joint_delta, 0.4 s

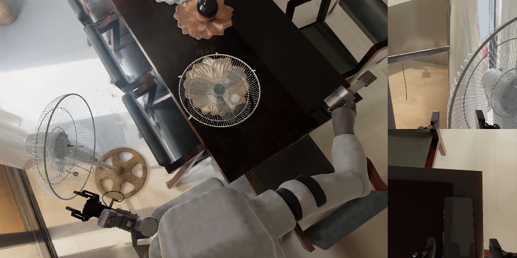R joints -24 54 33 -66 91 25 -49, 202 -833 101, 8 -65 -76, -99 -12 0, 69. L joints 38 8 21 -124 13 -7 65, 310 330 287, 74 66 14, 66 -75 0, 45. Camera 90 2 1136, 28 -15 -95, -48 -88 0

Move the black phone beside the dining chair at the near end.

done
